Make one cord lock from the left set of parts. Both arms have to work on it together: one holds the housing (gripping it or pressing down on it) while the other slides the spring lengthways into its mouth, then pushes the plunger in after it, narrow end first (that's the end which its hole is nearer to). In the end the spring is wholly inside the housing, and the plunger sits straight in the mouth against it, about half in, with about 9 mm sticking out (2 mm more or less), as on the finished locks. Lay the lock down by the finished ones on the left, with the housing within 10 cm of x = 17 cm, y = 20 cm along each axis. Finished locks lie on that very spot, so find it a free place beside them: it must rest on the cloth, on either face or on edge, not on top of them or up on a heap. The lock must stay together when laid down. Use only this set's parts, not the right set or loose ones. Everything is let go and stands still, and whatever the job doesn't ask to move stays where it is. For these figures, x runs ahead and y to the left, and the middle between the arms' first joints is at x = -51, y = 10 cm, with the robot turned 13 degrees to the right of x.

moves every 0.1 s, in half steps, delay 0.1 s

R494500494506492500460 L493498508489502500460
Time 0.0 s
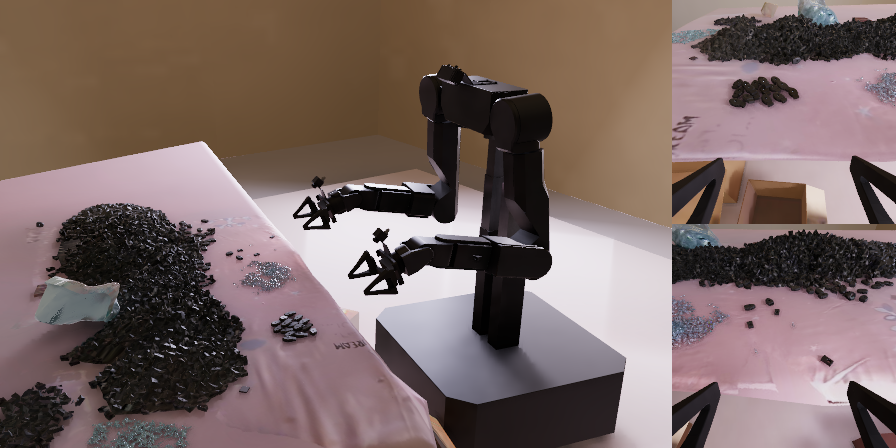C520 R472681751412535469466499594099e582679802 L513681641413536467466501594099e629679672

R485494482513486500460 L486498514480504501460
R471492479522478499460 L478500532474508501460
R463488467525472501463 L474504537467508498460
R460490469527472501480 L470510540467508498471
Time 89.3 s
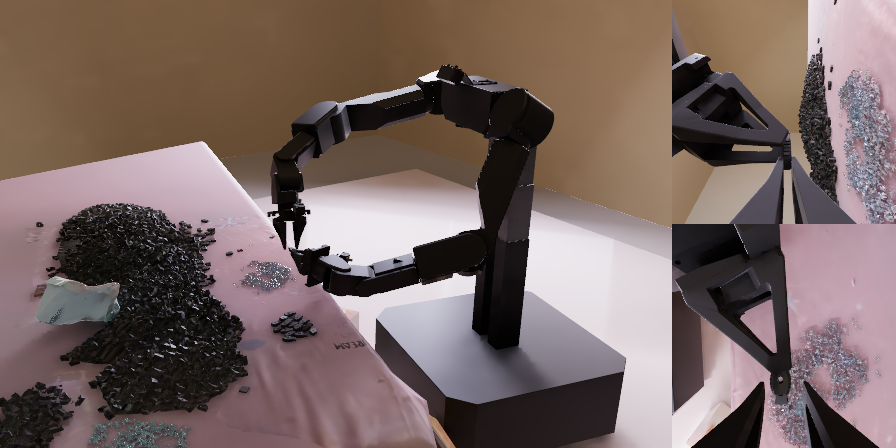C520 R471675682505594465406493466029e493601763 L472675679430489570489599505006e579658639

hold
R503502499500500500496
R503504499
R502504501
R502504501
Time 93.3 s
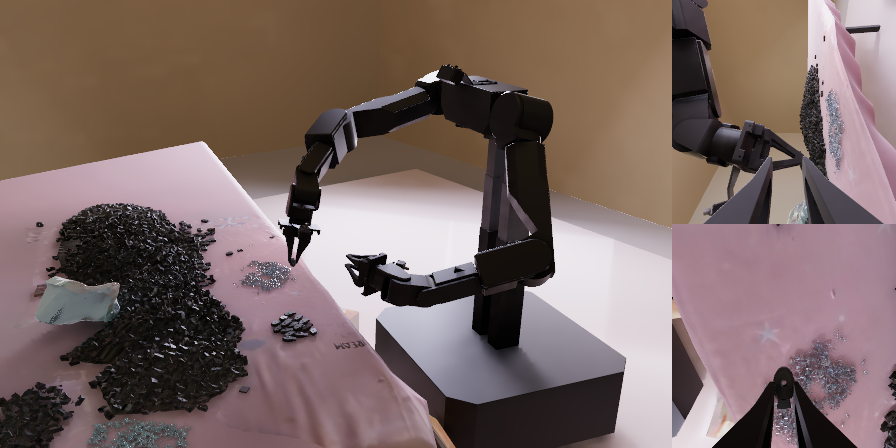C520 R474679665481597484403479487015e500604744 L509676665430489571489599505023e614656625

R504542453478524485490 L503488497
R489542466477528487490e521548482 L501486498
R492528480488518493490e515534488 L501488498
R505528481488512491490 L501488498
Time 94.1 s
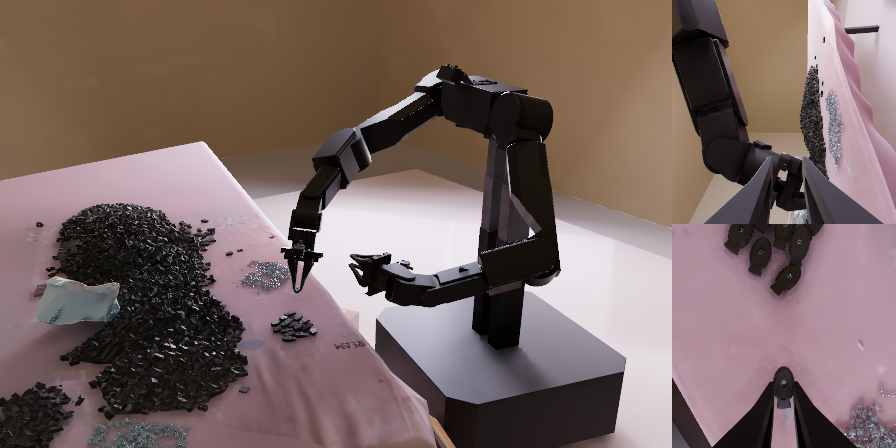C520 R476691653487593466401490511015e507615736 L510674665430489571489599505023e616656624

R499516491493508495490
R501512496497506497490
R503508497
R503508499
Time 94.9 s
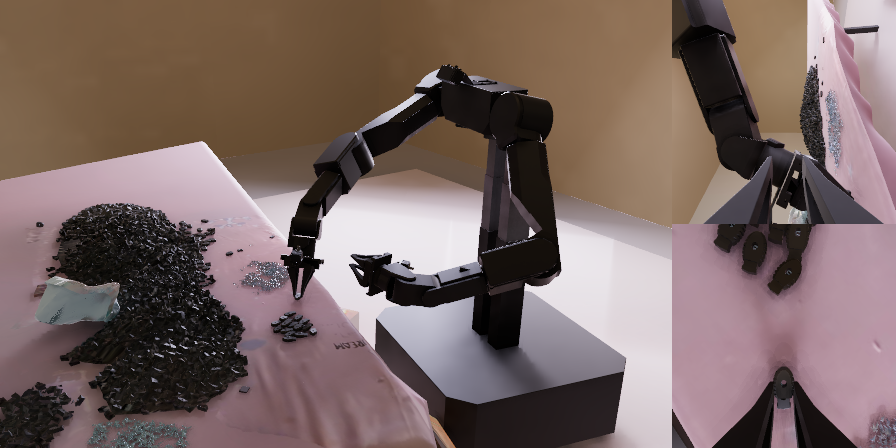C520 R477695652488592462401494516015e508618736 L510674664430489571489599505023e616655624

R499504502
hold
R499504502
R499504502
R499504502
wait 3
R497504501
R499506502
R497508503
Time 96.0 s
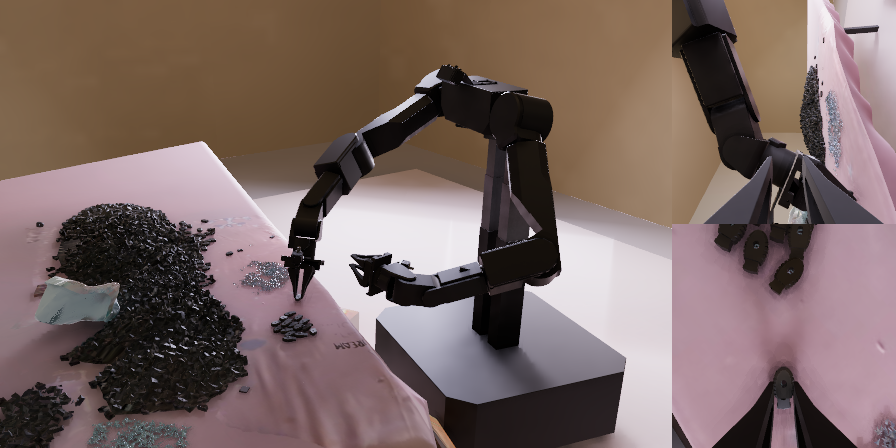C520 R477696652488592462401494516015e508619736 L510674664430489571489599505023e616655624

R499508502
R497506503
R497506503
R497506503
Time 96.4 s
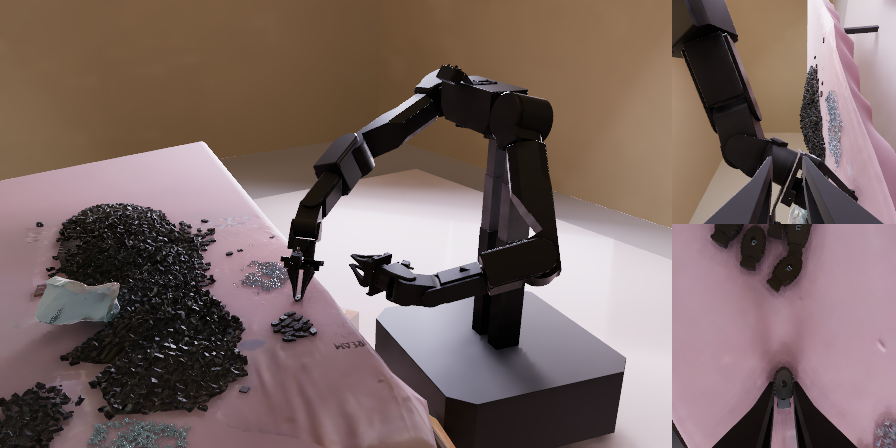C520 R477696652488591461401494516015e508619736 L510674664430489571489599505023e616655624

R499506504
R499506504
R499506504
R499506502
R499506504
R499506504
R499506502
R499506502
R499506504
R499506504
R499506502
R499506502
R499504502502500501514
R499504504
R499502502
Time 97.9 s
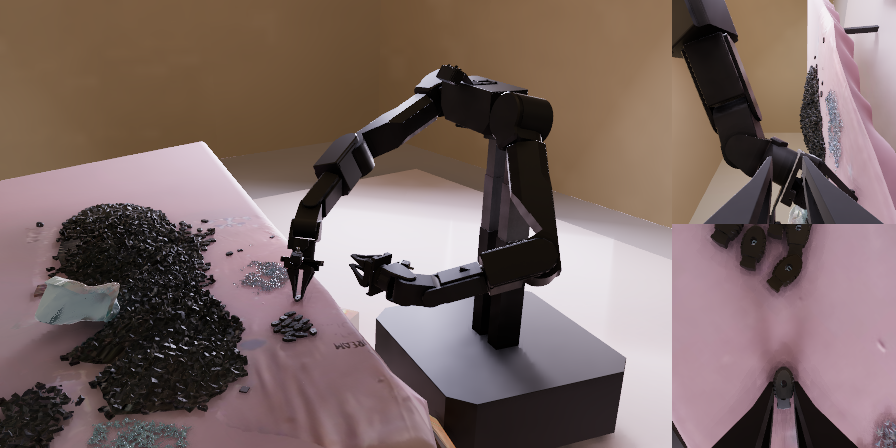C520 R476696652488591461402494516019e508619736 L510674664430489571489599505023e616655624

R506502500501498498495
R506502500501498498505
R504502501502500501507
R504502501502500501507
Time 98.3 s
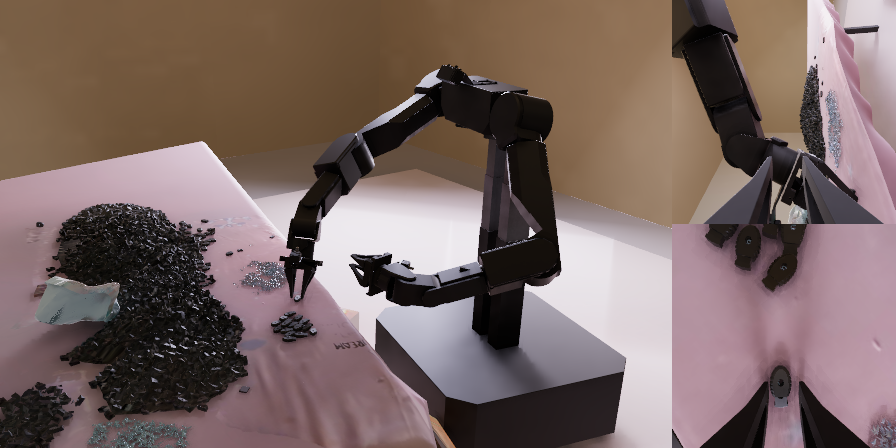C520 R476696653487591462402493517025e508619736 L510674664430489571489599505023e616655624

R506502500
R506504500
R506502500
R506496502
R506488502
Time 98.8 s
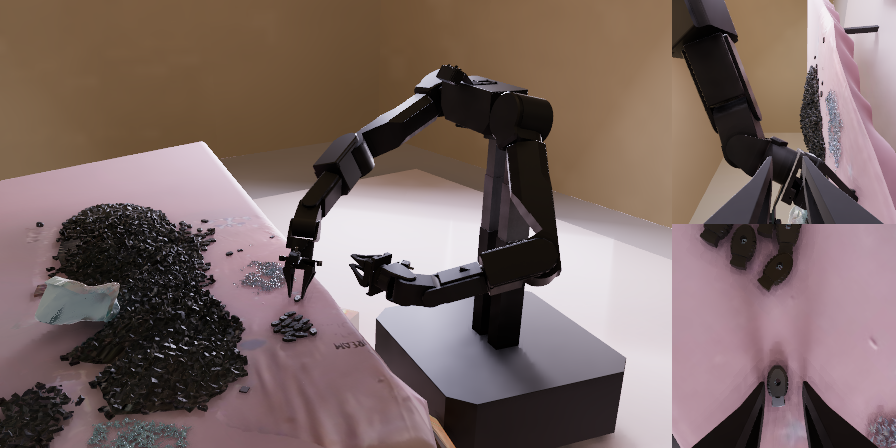C520 R476696653487592462402493517029e508619737 L510674664430489571489599505023e616655624

R506472502
R499458508
R496442518
R498432523494500500500
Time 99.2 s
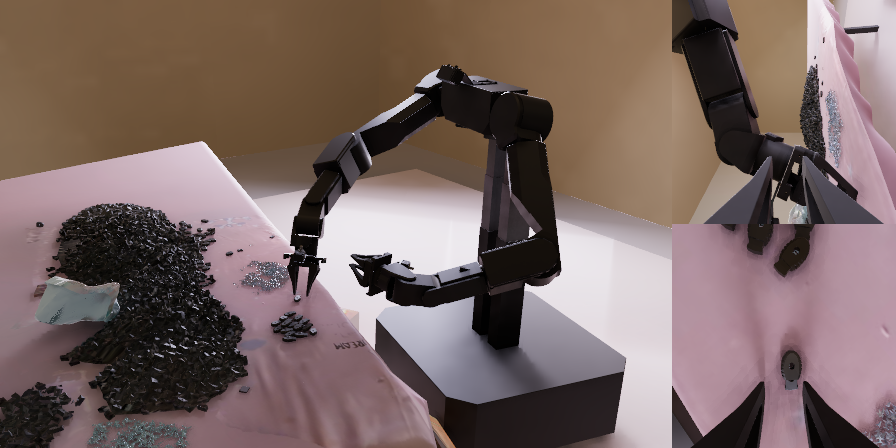C520 R479695656489593466401494515029e506619741 L510674664430489571489599505023e616655624

R497430514491498501500
R495438507490498503500
R497456497493498502500
R495468492493500502500
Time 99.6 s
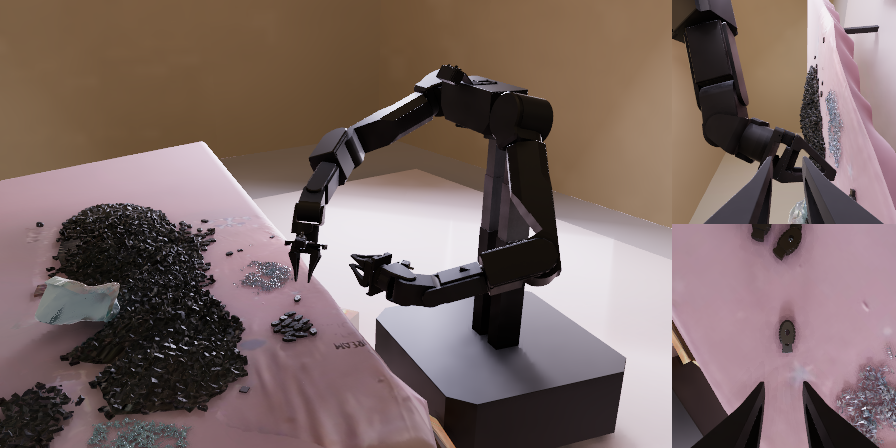C520 R479689661489593465401494515029e501618750 L510674664430489571489599505023e616655624

R487472489495502502500
R489472490495502502500
R486472491495502502500
R487472489495502502500
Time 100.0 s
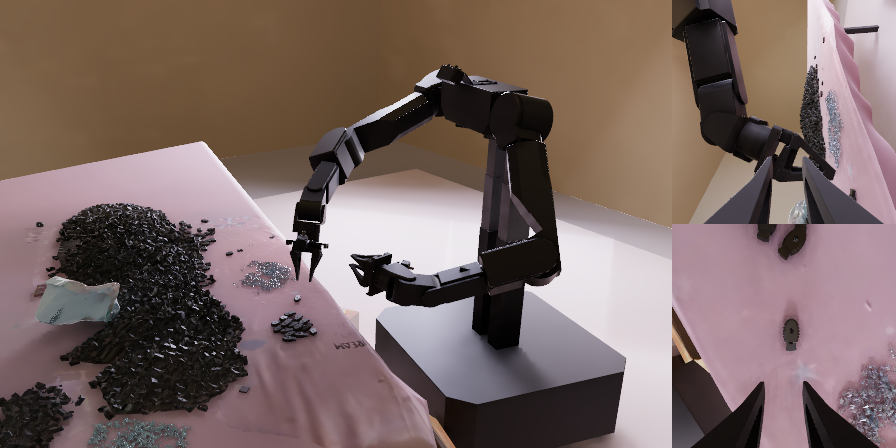C520 R480688661490593464401495515029e501618751 L510674664430489571489599505023e616655624

R488478491
R495488496
hold
hold
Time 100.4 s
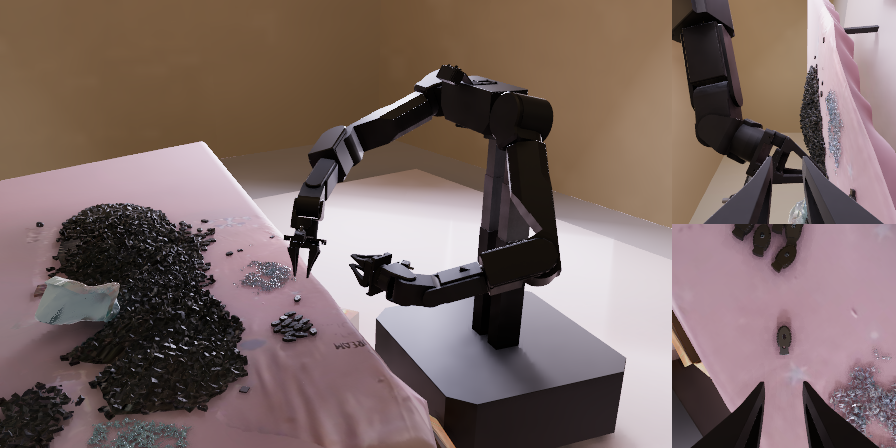C520 R479685660489592463401494515029e500616751 L510674664430489571489599505023e616655624

hold
hold
hold
hold
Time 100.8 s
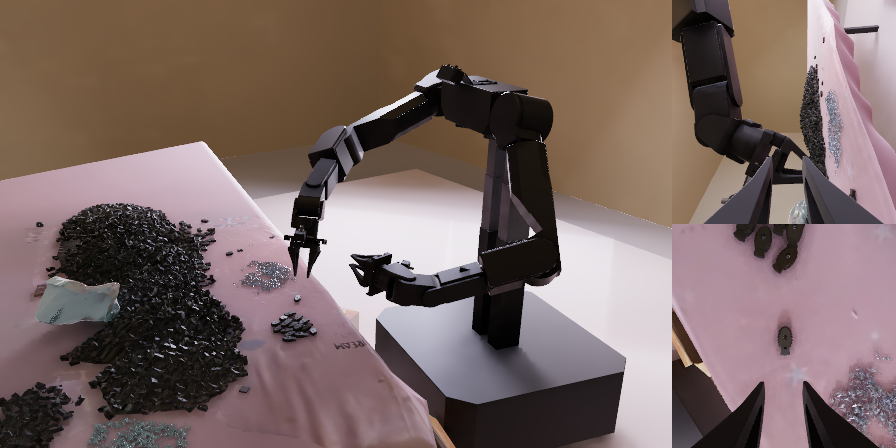C520 R479685660489592463401494515029e500616751 L510674664430489571489599505023e616655624

hold
hold
hold
hold
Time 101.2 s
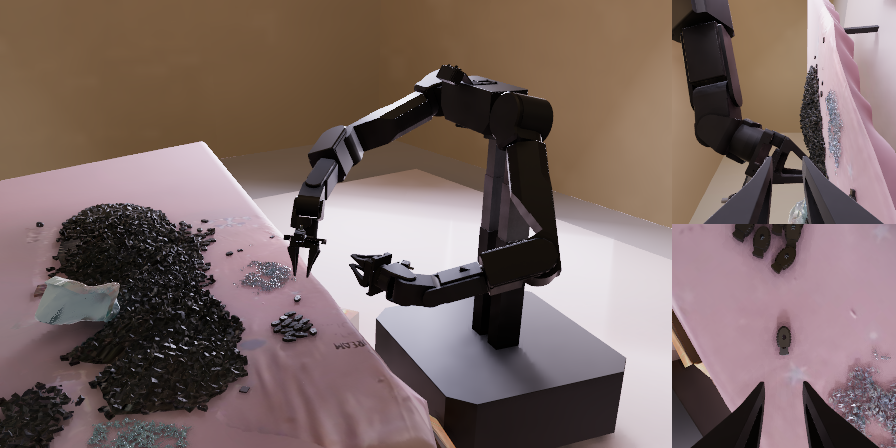C520 R478685660489592463401494515029e500616751 L510674664430489571489599505023e616655624

hold
hold
hold
hold
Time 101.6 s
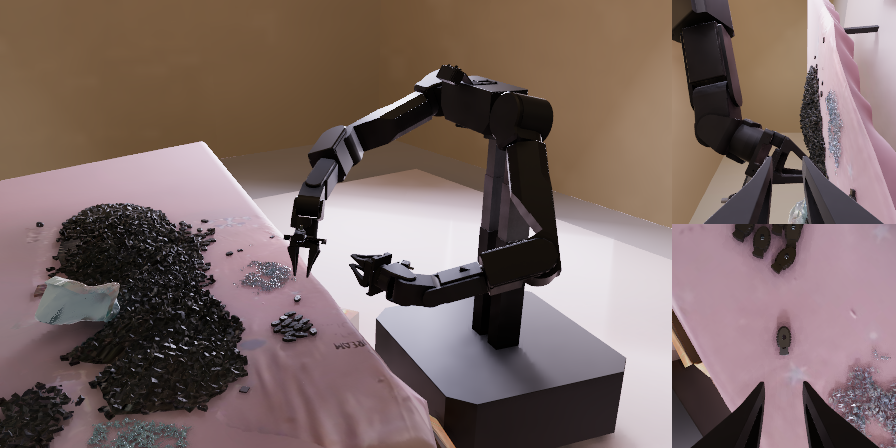C520 R478685660489592463401494515029e500616751 L510674664430489571489599505023e616655624

done
